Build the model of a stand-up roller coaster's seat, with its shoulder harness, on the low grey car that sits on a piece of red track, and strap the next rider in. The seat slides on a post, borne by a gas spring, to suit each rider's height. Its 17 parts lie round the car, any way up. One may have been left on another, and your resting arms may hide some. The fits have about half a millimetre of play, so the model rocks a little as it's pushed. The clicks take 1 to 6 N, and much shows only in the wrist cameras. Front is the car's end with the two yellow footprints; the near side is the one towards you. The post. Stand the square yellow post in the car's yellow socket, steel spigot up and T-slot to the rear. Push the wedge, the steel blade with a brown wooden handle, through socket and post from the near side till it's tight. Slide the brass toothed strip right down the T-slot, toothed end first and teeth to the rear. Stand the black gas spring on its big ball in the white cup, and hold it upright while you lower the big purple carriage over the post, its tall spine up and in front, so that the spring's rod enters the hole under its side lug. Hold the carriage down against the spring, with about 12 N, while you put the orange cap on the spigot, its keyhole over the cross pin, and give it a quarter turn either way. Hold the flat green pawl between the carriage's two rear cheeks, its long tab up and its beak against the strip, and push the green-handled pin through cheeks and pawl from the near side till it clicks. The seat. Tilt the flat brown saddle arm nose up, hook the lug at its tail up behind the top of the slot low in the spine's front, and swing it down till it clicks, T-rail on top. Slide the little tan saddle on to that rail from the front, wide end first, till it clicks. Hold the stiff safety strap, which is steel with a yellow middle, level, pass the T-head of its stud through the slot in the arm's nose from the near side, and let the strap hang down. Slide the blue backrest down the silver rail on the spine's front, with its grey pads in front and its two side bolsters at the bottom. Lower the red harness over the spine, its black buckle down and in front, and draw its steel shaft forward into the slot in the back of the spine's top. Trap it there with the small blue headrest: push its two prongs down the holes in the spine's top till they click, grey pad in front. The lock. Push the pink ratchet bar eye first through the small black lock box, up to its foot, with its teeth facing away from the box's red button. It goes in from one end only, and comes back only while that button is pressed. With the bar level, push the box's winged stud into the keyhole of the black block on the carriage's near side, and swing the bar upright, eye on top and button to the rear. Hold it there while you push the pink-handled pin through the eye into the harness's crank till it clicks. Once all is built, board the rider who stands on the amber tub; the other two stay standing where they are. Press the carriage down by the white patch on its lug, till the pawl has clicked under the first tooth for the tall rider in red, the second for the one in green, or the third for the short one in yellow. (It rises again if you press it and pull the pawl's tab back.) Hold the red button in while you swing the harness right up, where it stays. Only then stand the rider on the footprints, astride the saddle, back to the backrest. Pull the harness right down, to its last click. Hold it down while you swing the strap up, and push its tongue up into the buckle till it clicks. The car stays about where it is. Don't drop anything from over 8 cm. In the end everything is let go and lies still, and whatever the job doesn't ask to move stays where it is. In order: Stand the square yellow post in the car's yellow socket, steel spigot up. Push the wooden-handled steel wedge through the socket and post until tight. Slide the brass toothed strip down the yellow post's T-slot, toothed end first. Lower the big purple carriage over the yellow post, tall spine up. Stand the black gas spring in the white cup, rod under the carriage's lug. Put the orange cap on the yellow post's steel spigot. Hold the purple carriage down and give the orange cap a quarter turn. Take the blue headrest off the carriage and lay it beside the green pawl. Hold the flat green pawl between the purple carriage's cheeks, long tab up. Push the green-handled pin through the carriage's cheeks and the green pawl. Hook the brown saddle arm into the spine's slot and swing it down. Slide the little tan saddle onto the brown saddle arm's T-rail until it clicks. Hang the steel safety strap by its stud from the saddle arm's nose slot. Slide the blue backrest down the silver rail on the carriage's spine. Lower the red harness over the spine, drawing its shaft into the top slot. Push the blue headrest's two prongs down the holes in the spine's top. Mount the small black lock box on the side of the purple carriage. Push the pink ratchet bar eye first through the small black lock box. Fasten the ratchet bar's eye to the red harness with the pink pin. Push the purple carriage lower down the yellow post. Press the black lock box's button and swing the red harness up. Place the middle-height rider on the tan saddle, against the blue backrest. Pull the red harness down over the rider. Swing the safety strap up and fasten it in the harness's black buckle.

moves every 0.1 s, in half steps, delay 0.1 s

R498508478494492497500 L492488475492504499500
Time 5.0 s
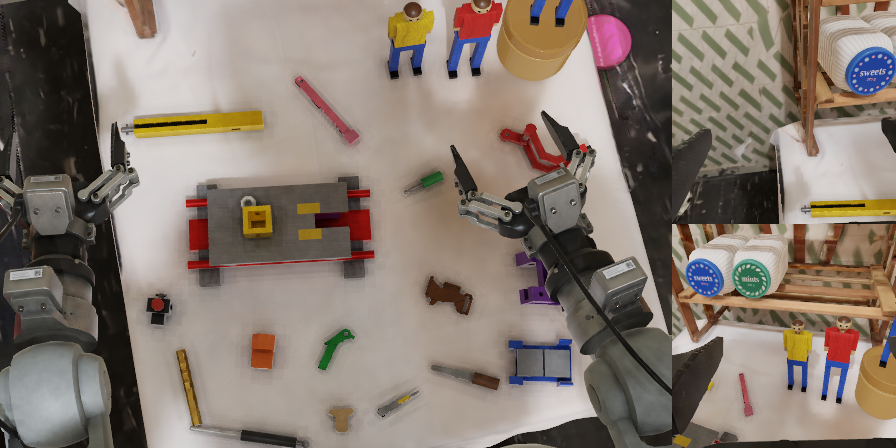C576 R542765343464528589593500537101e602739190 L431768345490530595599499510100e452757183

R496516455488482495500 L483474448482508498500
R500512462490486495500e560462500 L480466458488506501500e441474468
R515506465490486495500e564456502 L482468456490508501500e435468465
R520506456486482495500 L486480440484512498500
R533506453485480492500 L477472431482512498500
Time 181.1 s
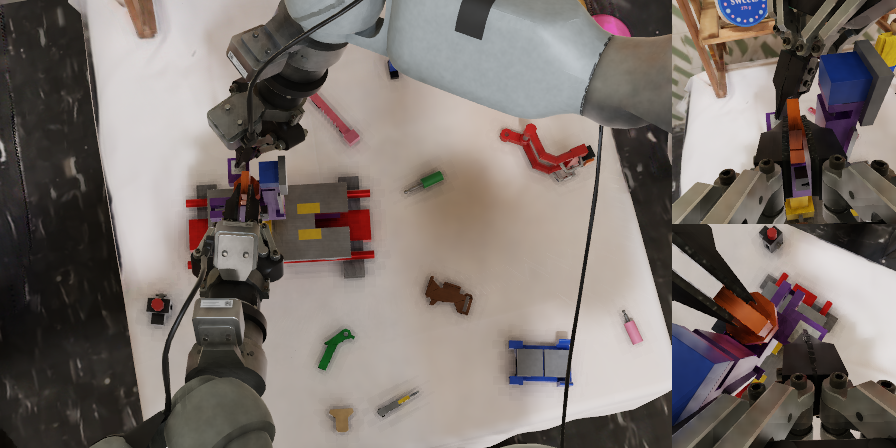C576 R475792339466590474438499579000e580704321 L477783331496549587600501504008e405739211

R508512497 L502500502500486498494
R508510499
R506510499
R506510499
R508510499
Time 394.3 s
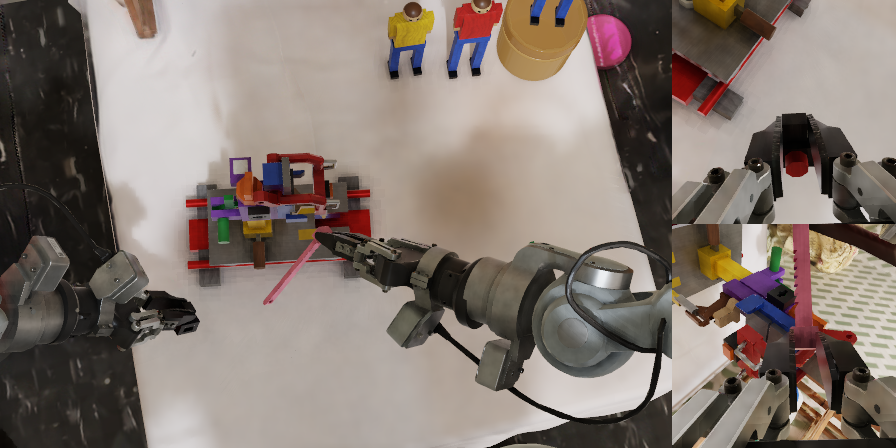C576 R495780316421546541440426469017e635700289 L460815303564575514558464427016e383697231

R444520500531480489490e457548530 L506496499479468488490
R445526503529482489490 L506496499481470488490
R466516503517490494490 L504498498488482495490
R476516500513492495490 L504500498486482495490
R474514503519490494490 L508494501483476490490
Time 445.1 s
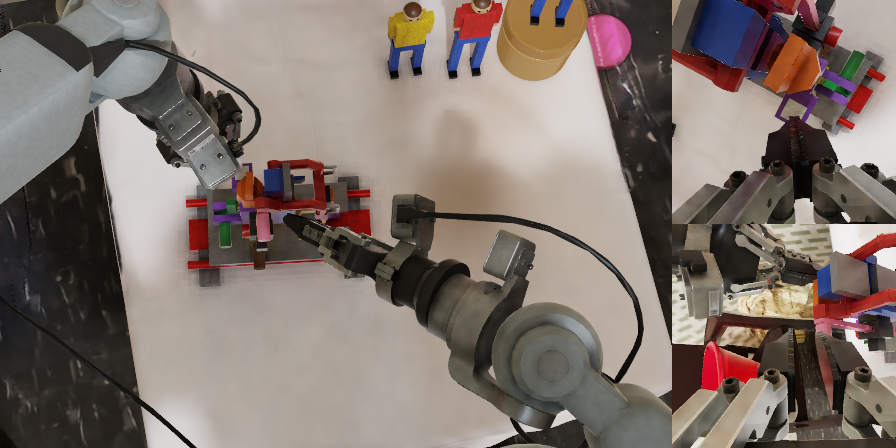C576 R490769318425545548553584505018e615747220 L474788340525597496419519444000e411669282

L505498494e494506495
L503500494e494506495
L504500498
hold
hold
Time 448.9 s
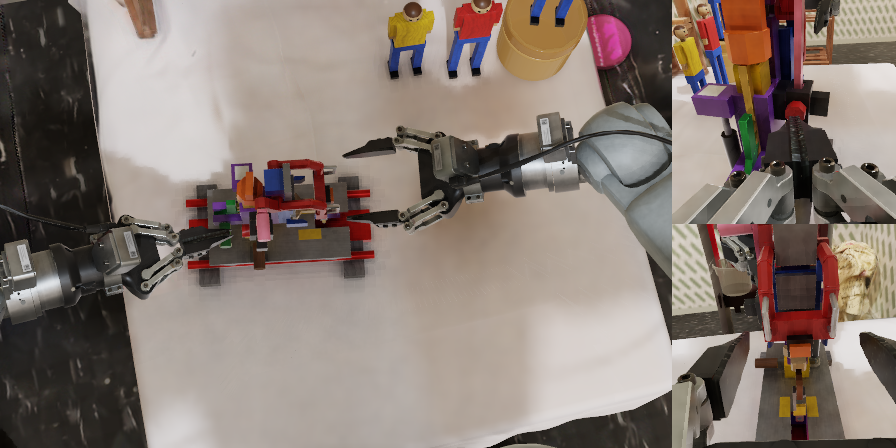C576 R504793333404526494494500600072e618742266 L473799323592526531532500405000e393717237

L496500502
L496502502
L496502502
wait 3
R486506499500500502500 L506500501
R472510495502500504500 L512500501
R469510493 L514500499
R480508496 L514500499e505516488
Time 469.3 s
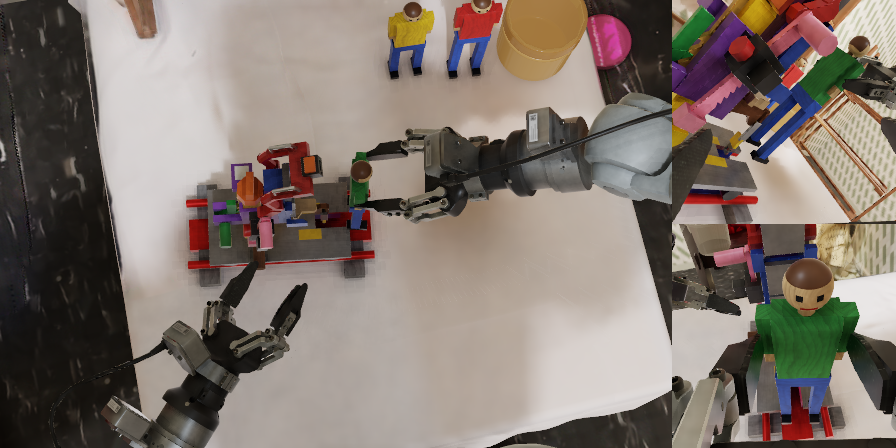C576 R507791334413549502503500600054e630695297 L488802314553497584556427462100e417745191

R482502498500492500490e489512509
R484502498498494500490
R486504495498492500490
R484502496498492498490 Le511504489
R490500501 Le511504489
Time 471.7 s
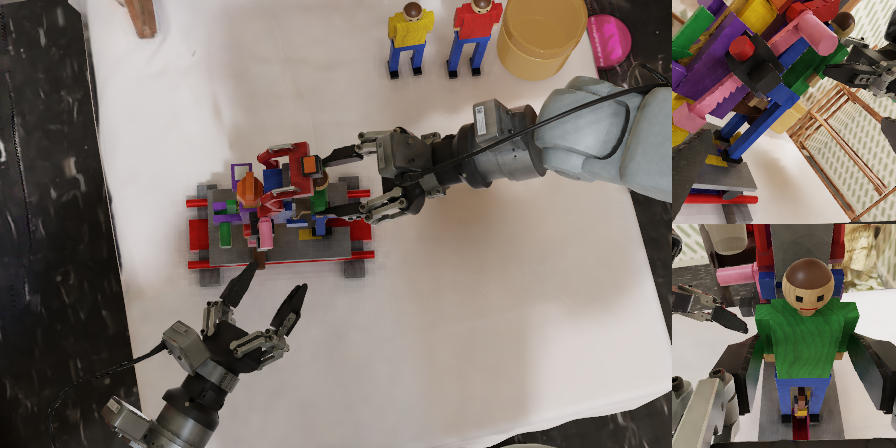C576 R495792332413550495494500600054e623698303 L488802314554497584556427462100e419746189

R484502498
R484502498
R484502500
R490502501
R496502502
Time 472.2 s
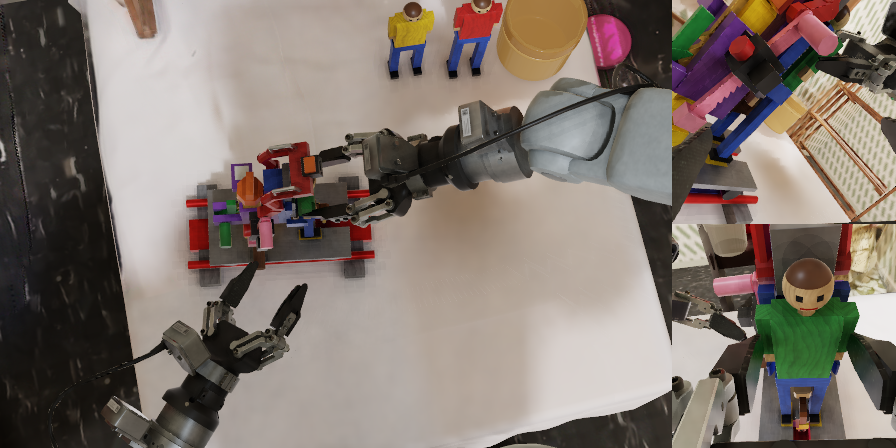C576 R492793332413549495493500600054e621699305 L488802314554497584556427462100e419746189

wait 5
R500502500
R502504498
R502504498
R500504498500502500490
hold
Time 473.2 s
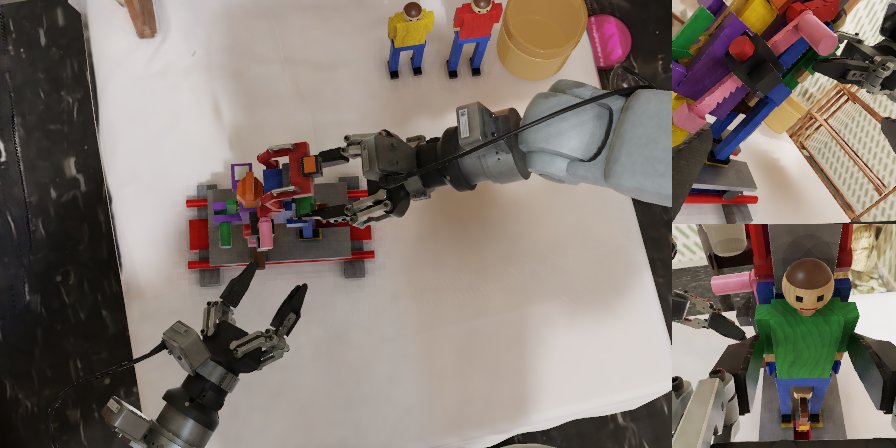C576 R492793332413550496495500600054e621700305 L488802314554497584556427462100e419746189

R500504498
hold
hold
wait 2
R502502498500500500516
R502502498500500500516
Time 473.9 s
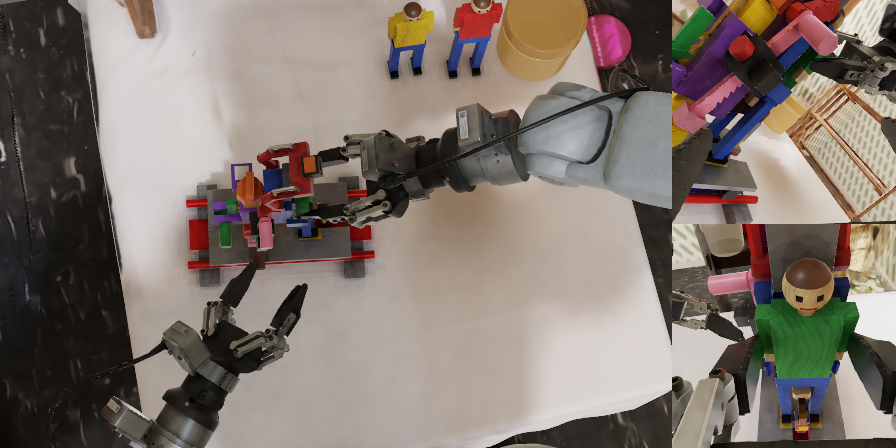C576 R492794332413549496495500600054e621700305 L488802314554497584556427462100e419746189

R500500498500500500513
R500500500502500500505
hold
hold
hold
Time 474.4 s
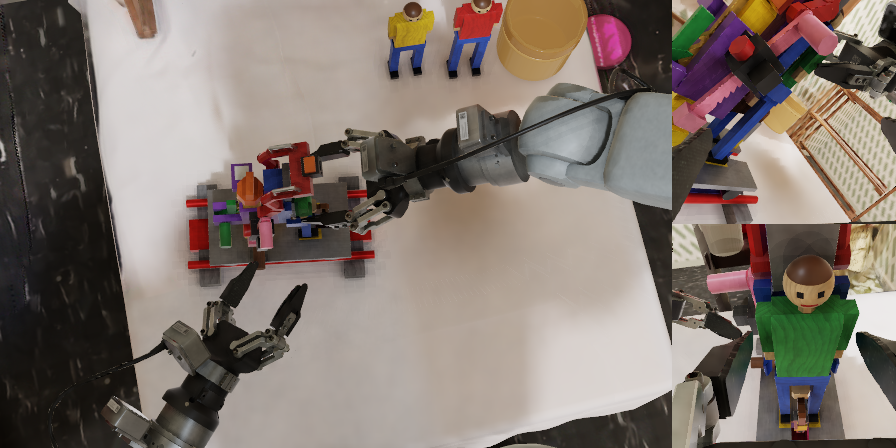C576 R492794332413549496495499600068e621700304 L488802314554497584556427462100e419746189

R518490500
R532482501
R534480503
R518484502
R514486499
R516488500
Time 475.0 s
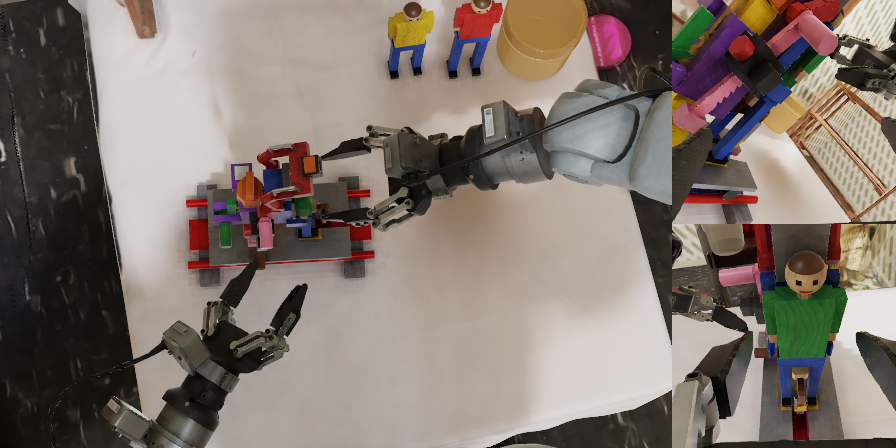C576 R498791332413549496495499600068e625697301 L488802314554497584556427462100e419746189

R516490504
R512490503
R512490501
R512490501
R512490501
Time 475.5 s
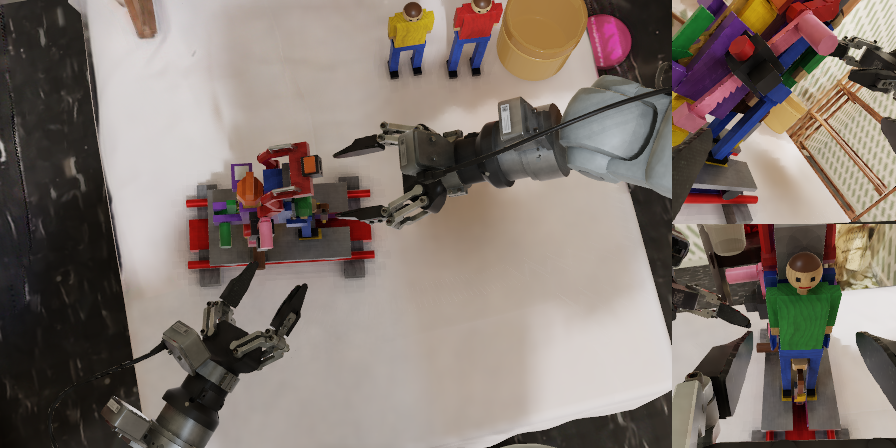C576 R502789332413549496495499600068e628695300 L488802314554497584556427462100e419746189

R506492501
R502496500
hold
hold
hold
R508500497502510502489 L498486480508510505493
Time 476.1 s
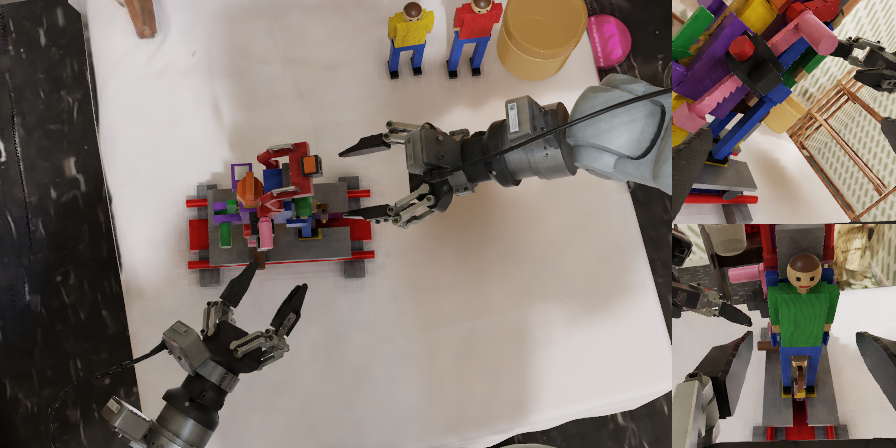C576 R503788332413549496495499600068e630695298 L488802314554497584556427462100e418745189

R519500492503522506489 L498474462513518509493
R519516474501530508478 L484458462519522514488
R510530461501534508484 L483440470523526514491
R498536456501534508478 L475430491524528516488
R494536457503536510485 L471426511526528517491
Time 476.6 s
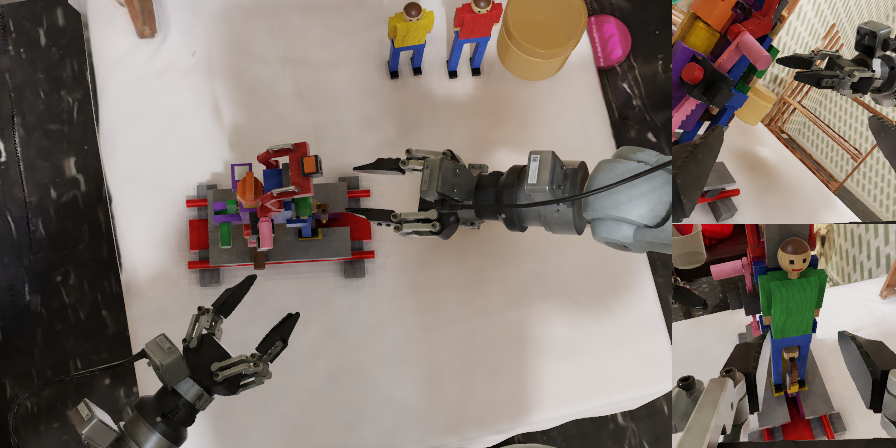C576 R506791330413543523523494597041e634697292 L486792305571491570552440439086e410739190

R495524469499520506491 L478452516517516510494
R493528467497518506484 L480456522515516510491
R493528487505532507486 L482448520519524512493
R491528473500520504490e489546487 L475458528517514510495
R491530471499518506487e488552483 L475462534517514510493
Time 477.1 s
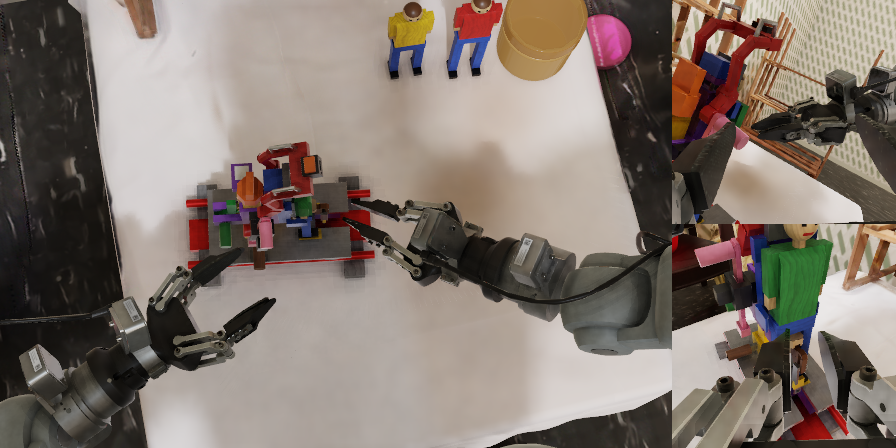C576 R504798323417538542543495590019e631707290 L480779310583488555546456422074e403735199

R495530493505532509489 L481458530519524514494
R492530479499522506493 L478462536515516512500
R492530479499520506492 L478462540517516510500
R494532495505532507494 L482462538519524512500
R490530483502520504500 L482466540515514510500
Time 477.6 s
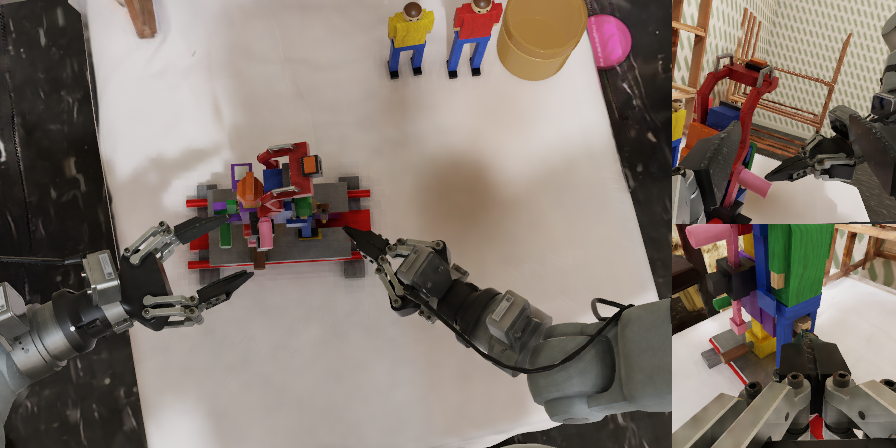C576 R503803323429530564565493576000e626721286 L478770316593490536532472409068e401734210

R491532485501520506500e471562465 L481468546515514512500
R498534504505532507500e460578454 L488470545519522514500
R491532489499522506500 L485466547517514508500
R492530495500522504500 L497482546515514508500
R499528512506528505500 L508500539515518512500e507486587
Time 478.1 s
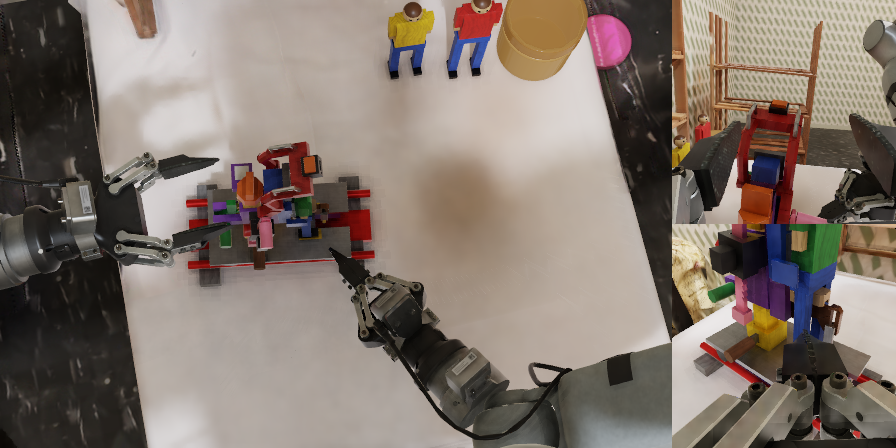C576 R502810323442525577579495561000e616737279 L475765324598494520519486403068e402734227

R486528497503522506500 L509490547515514510500e505478587
R498532504502520504500e464548454 L509504529511512509500
R501526512502522504500e467544450 L515516512509512507500
R499524510502520504500 L518516506508510505500
R497520508502516502500 L512514505505508507500
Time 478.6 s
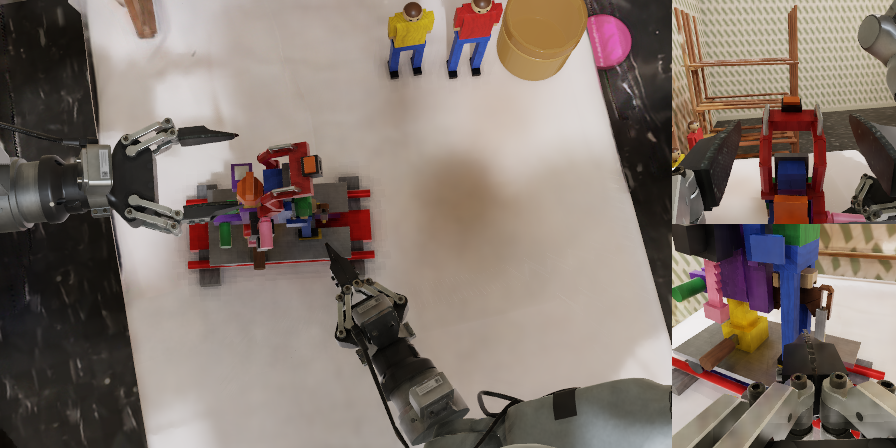C576 R498815323455520587589499546000e606748270 L479765331600498509509498400068e404730242

R501514506502512500500 L506512503504504504500
R501512506502510502500e486522462 L502504502
R501512508502512502500e482524454
R503516510500516502500
R501514510500514502500
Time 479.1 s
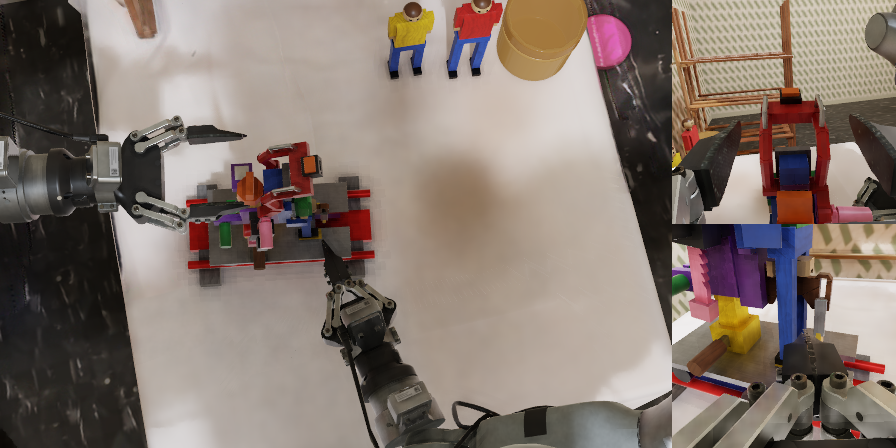C576 R498818325464518592593500537000e601753264 L480766331600500507507499400068e403727246

R501510506500508502500 Le493488507
R504506502e498506482 Le495488508
R504504500e502504484
R504504498
hold
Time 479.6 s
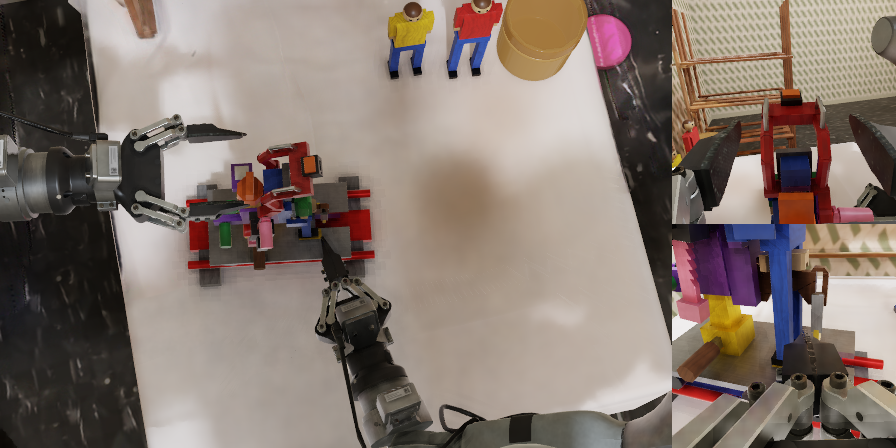C576 R498819326467517593594501534000e598755261 L480766331600500507507500400068e403726247

hold
hold
hold
hold
hold
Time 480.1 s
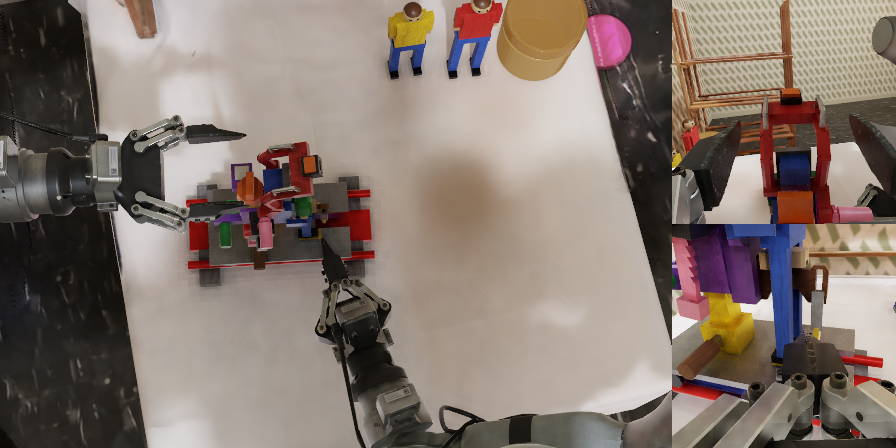C576 R498819326467518593594501534000e598756260 L480766331600500507507500400068e403726247

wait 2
L524500502502500502500
L546500505
L553496497
L547496497
L527500495502502500460
L515500495500502500460
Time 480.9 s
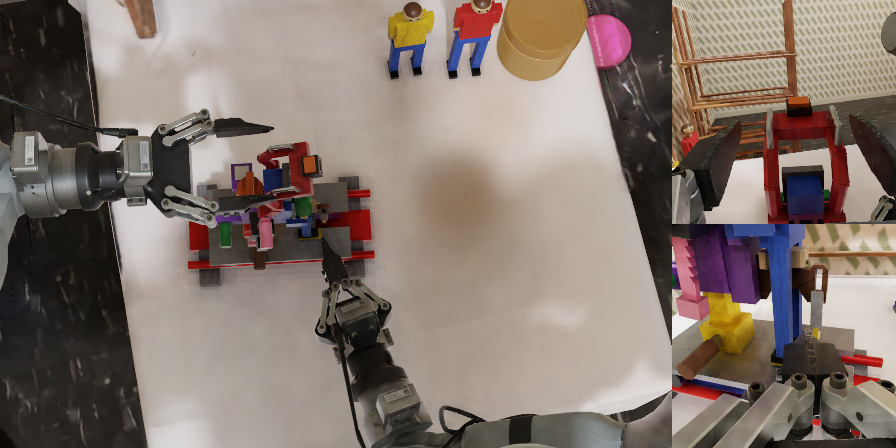C576 R498819326467518593594501534000e598756260 L488766333600501508508502400059e403726247

L507500495500500500460
L504500496500500500460
L504500496500500500460
L504500496500502500460
L512504499499502510490
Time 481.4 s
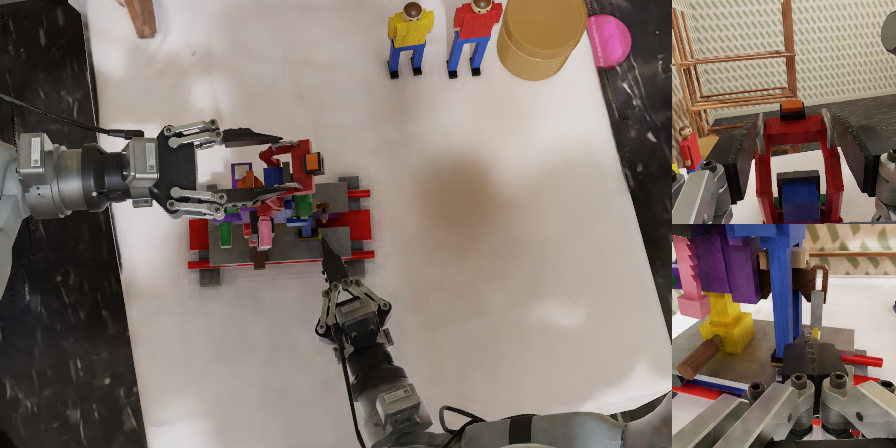C576 R498819326467518593594501534000e598756260 L489766332600501508508502400049e402725247

L522506500498500520490
L530510499497500532490
L534514497498500536490e468450503
L535518495498502538490
L533522493498502538490
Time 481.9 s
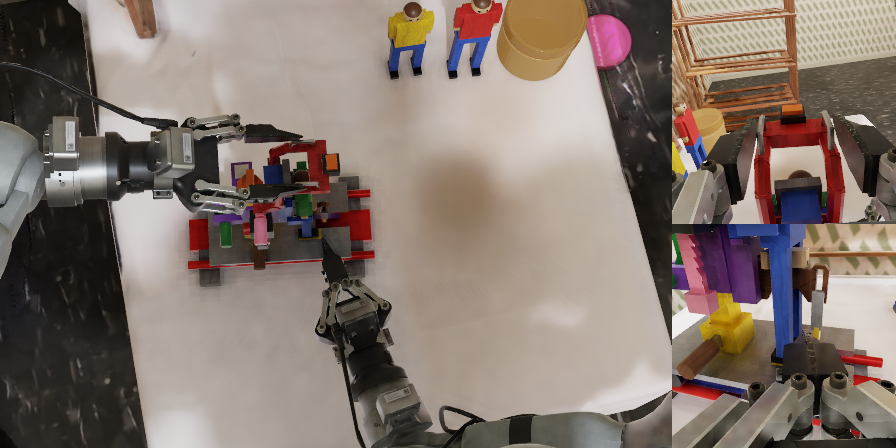C576 R498819326467518593594501534000e598756260 L496768333596527508508501400049e397718248

L530524497498502536490
L526526497498502536490
L524530496498502538490
L522532496498500538490
L518534498498500538490
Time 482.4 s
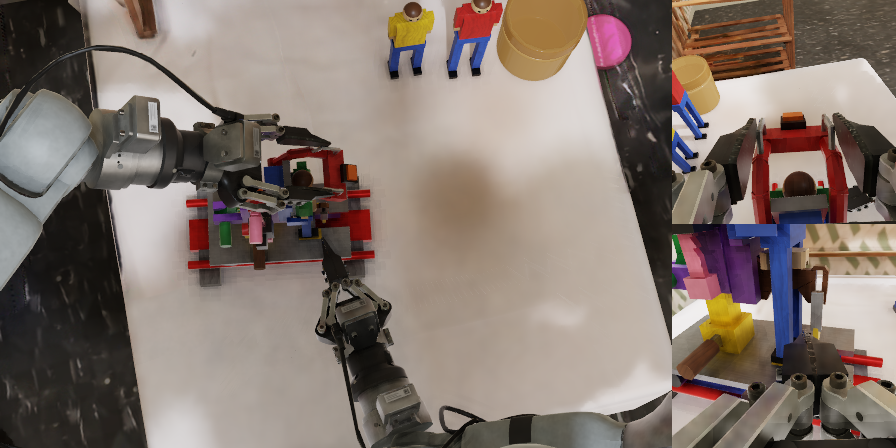C576 R498819326467518593594501534000e598756260 L502775333582556507508502400049e396710253

L516536498496502538490
L510536497496502536490
L506538499498500536490
L502540498498500536490
L500536498498502536490
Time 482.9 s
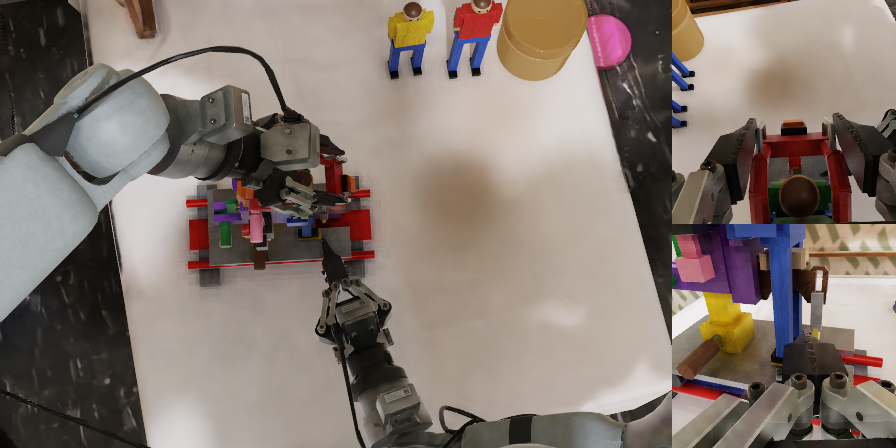C576 R498819326467518593594501534000e598756260 L504784333560580506508501400049e399706262

L498524498500502522490
L496520498500500518490
L494522499498500520490
L496520498498502516490e515474530
L494518499499500512490e510472523
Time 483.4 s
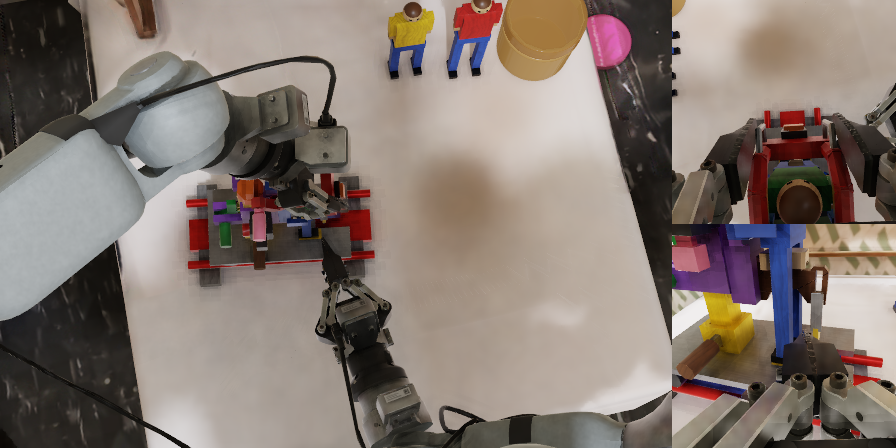C576 R498819326467518593594501534000e598756260 L504789333545589504507501400049e404702269

L490520499499500512490
L492520497499500510490
L490522497499500512490
L488526497499498514490e514476521
L488524497499498512490e512470521
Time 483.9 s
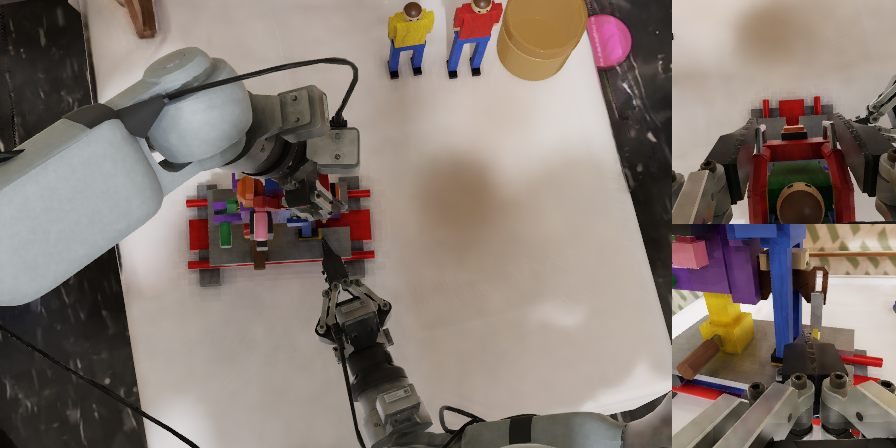C576 R498819326467518593594501534000e598756260 L503791333537593504507502400049e406698273

L488516497499500506490
L490510497
L492510497
L492510497
L492510497
L492510497
L492510497
L492510497
L492510497
L492510497
L492510497
L492510497
L492510497
R494504516 L492510497
R489510531502500502500 L492510497
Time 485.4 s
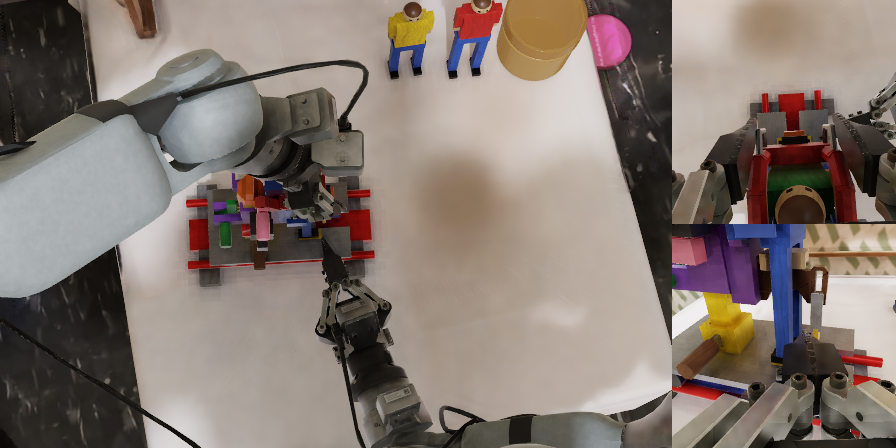C576 R498820326467518593594501534000e597756260 L503792333536593504507502400049e407695276

R488506537 L492510497
R493504533e487508489 L492510497
R500504522e496506481 L492510497
R513508513 L492510497
R519510508 L492510497
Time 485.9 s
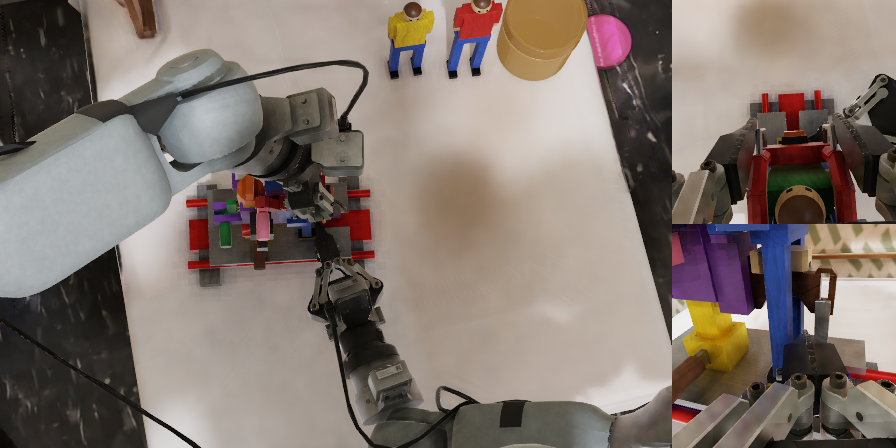C576 R496821332467516593594501534000e596757260 L503792333536593504507502400049e407695276

R523510510 L492510497
R525506513 L492510497
R523500514e516498483 L492510497
R523492514e518498480 L492510497
R523488510 L492510497
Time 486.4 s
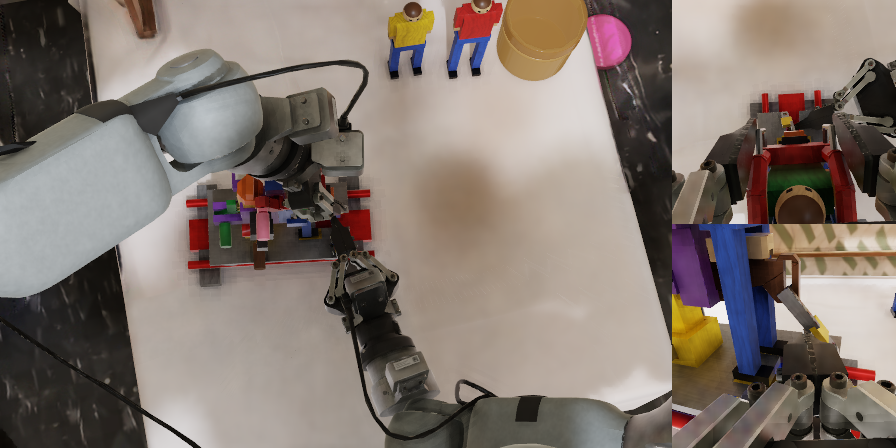C576 R502822335467517593594501534000e599755259 L503792333536593504507502400049e407695276

R519484508 L492510497
R516480506 L492510497
R510478503 L492510497
R506474501e518496484 L492510497
R504472500e514498479 L492510497
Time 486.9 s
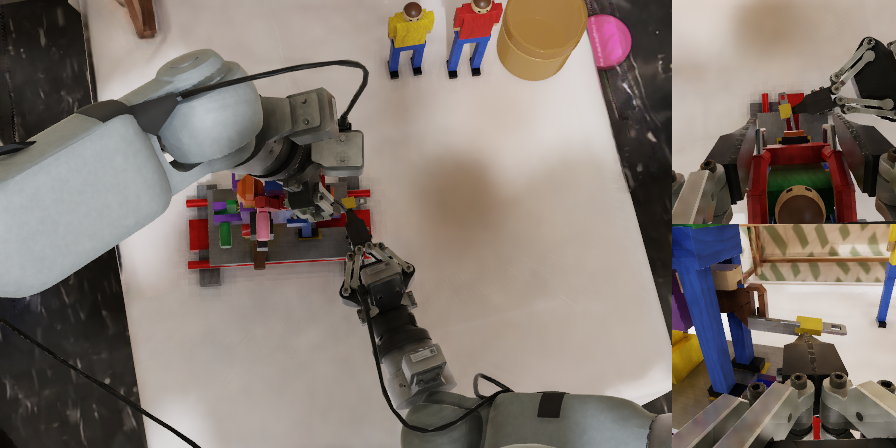C576 R505817337467517593594501534000e604754257 L503792333536593504507502400049e407695276

R502472498 L492510497
R496472500 L492510497
R492470497 L492510497
R486472497 L492510497
R484474496e497504486 L492510497
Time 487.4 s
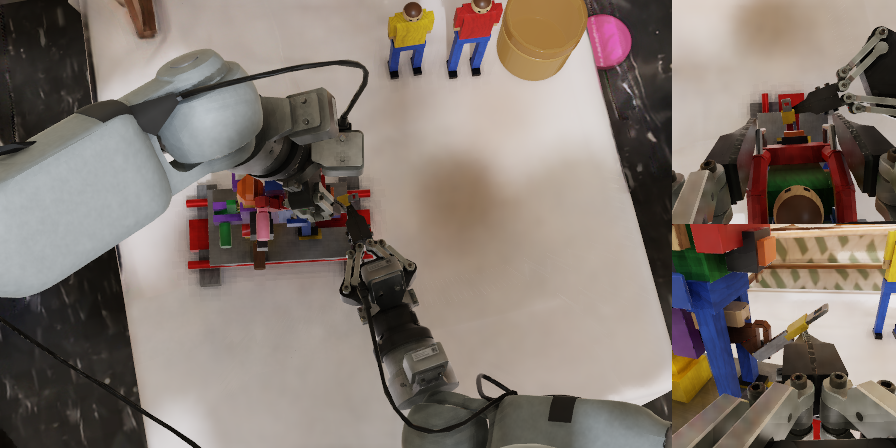C576 R504811336467517593594501534000e607753255 L503792333536593504507502400049e407695276

R484480494e496506483 L492510497
R483482490 L492510497
R483486492 L492510497
R486492495 L492510497
R490496497 L492510497
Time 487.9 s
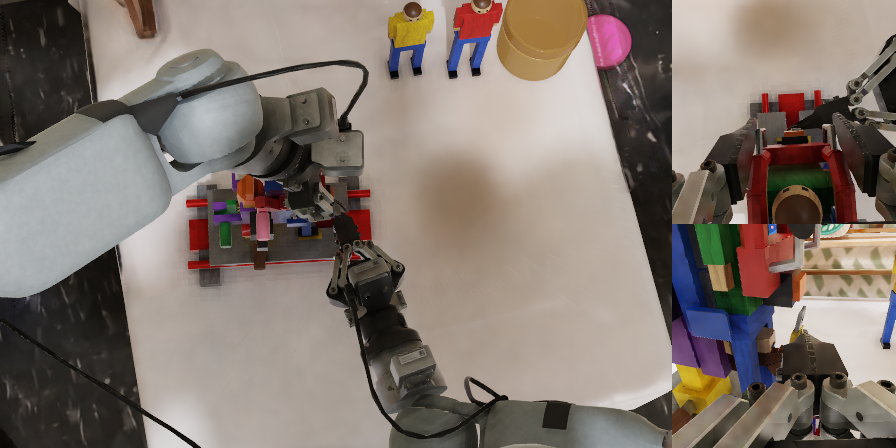C576 R501807335467516593594501533000e606754253 L503792333536593504507502400049e407695276

R490496495 L492510497
R490496495 L492510497
R488496495 L492510497
R492498495 L492510497
R496498498 L492510497
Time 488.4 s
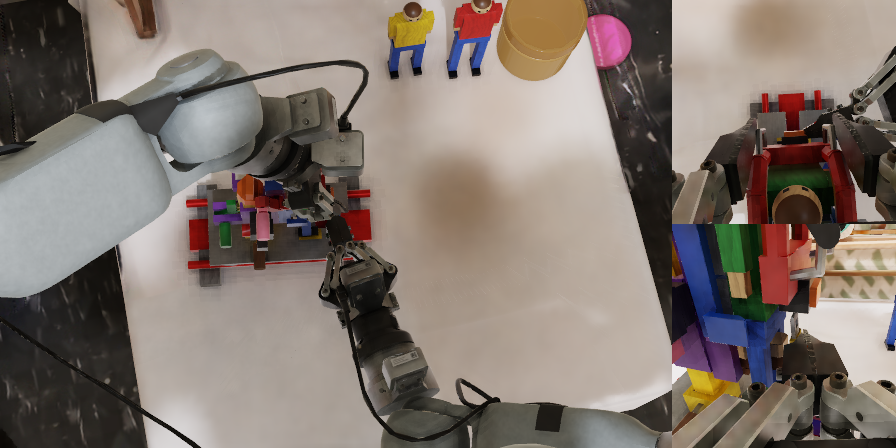C576 R499807334467516593594501533000e605754253 L503792333536593504507502400049e407695276

R509500495 L492510497
R517500494 L492510497
R517502494 L492510497
R511498491e508498485 L492510497
R507496487e506500480 L492510497
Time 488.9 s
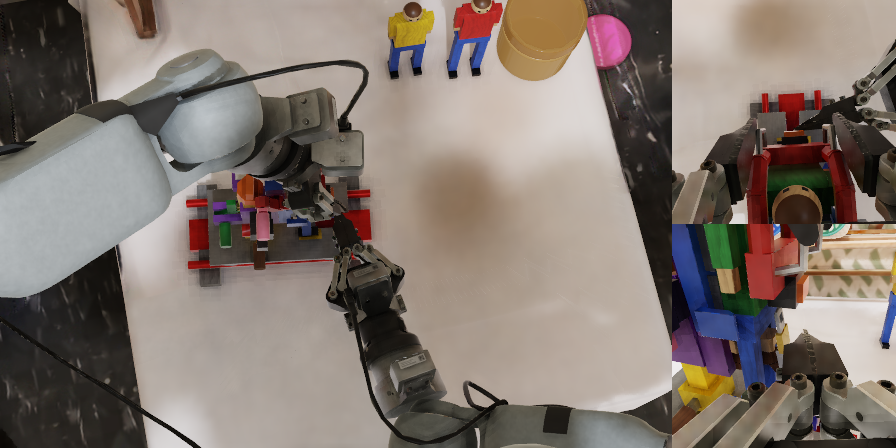C576 R501807333467516593594501533000e607753252 L503792333536593504507502400049e407695276

R508498485 L492510497
R507498487 L492510497
R509498487 L492510497
R507498491 L492510497
R503498494 L492510497
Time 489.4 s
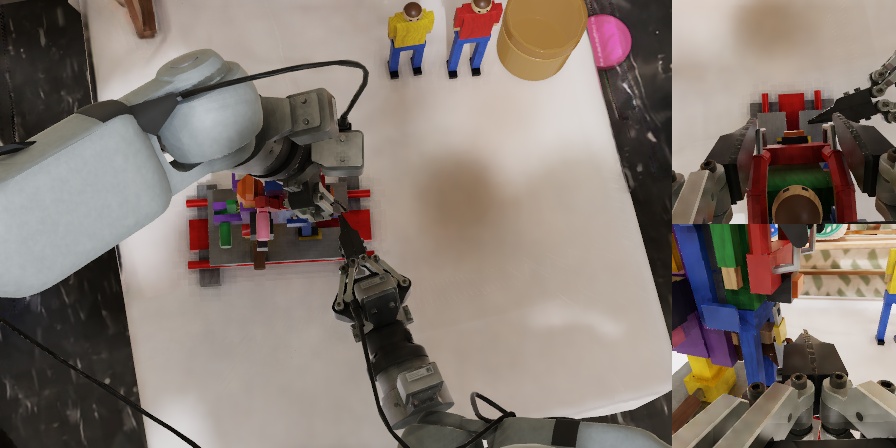C576 R503806330467517593594501533000e609753249 L503792333536593504507502400049e407695276

L492510497
L492510497
L492510497
L492510497
L492510497
L492510497
L492510497
L492510497
L492510497
L492510497
L492510497
L492510497
R500500496500490500514 L492510497
R501498490500478498507 L492510497
R505496488499468494508 L492510497
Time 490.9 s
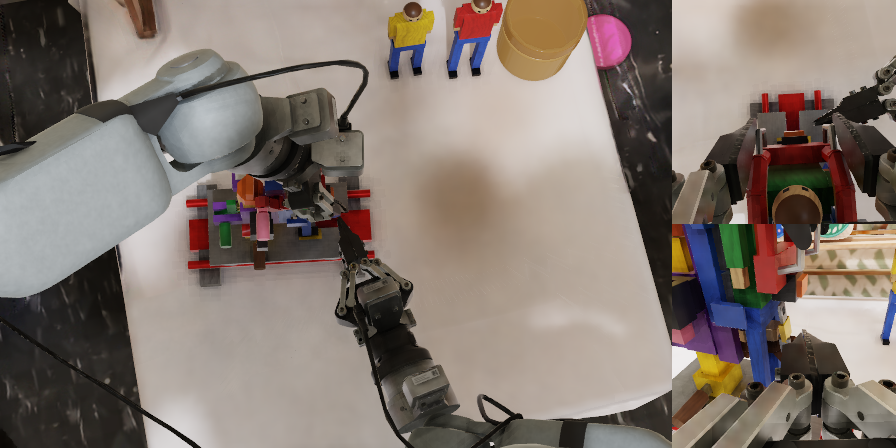C576 R503807328460517590591501540008e613749251 L503792333536593504507502400049e407695276

R503490490498464496500 L492510497
R505486492498462496508 L492510497
R505488490498462496507 L492510497
R508486497498464496510e550446525 L492510497
R510486503498464496507e544448522 L492510497
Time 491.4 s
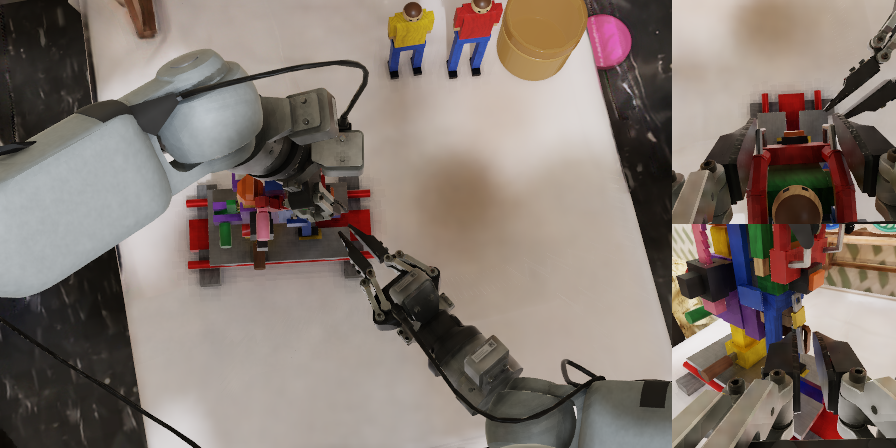C576 R504805324433522571572499569016e627736260 L503792333536593504507502400049e407695276

R511488515500464496510 L492510497
R510490523501464494507 L492510497
R505494529501464494506 L492510497
R503498526501464494500 L492510497
R503502526501464494500 L492510497
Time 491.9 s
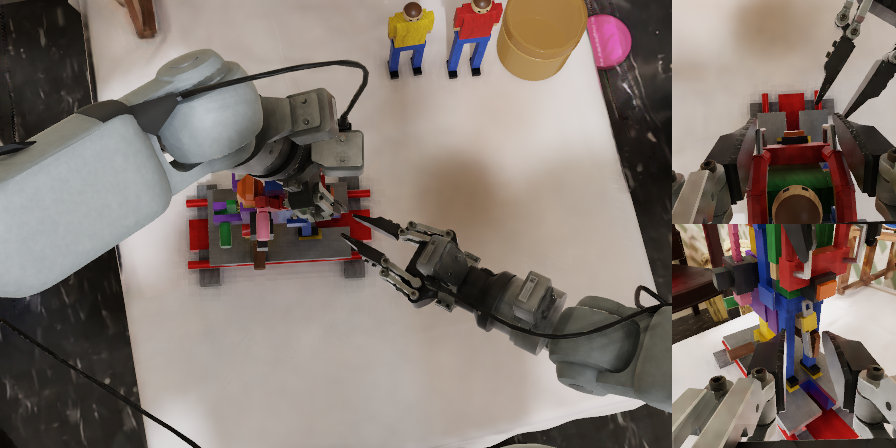C576 R505804326414526544545498589027e633726268 L503792333536593504507502400049e407695276

R503502528501464494500e491494527 L492510497
R501502530501464494500e485502527 L492510497
R501502534500468496500 L492510497
R499500528500482496500 L492510497
R499502526500482496500 L492510497
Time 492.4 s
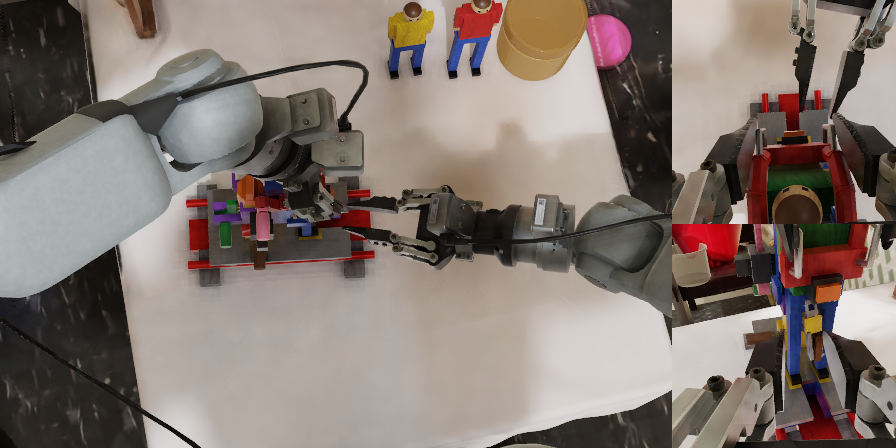C576 R505804329406529518518498598027e631725275 L503792333536593504507502400049e407695276

R495504514498472496500 L492510497
R498502524500480496500 L492510497
R500502524500484496500 L492510497
R497506512498478496500 L492510497
R496502516500488498500e476514516 L492510497
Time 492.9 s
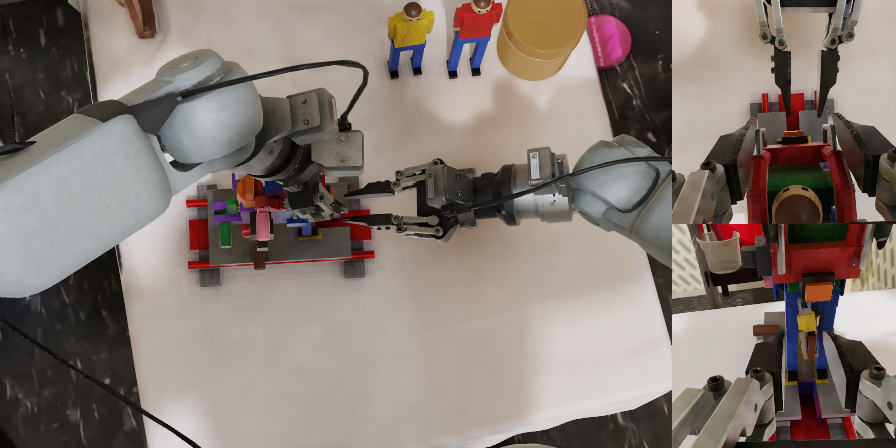C576 R504805330405532496495499600027e625726282 L503792333536593504507502400049e407695276

R500498518e490510501 L492510497
R502502502 L492510497
L492510497
L492510497
L492510497
